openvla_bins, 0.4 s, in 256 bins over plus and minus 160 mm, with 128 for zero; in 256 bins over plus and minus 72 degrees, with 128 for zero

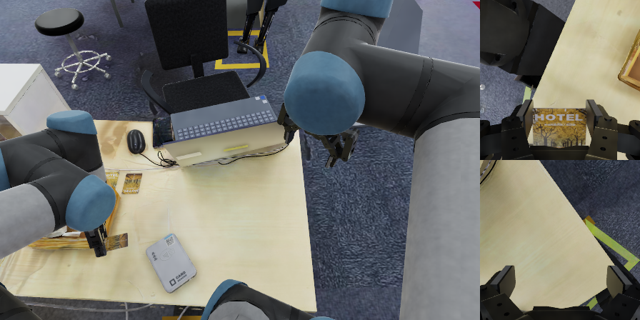R 136 -18 543, 1 59 81, 77 52 -38, 85. L -322 190 635, -1 91 41, -37 -39 85, 47. Camera 742, -1 -59 -81

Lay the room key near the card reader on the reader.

128 128 128 128 128 128 255 184 134 141 152 180 162 110
